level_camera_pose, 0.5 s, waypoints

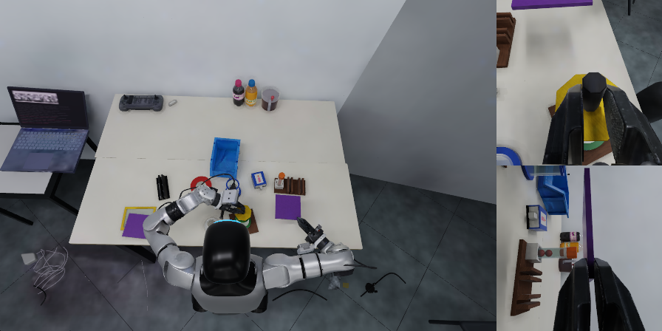R 217 999 310, -66 1 75, 0 -100 2, 5. L 1 983 343, 84 52 -14, -15 -2 -99, 15. Camera 1129, 2 88 48, 100 -2 0
R554750328434501575500400502005 L500746336584552486485498401015

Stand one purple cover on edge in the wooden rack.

R554750328434501575500400502000 L500751336584552487485498401000
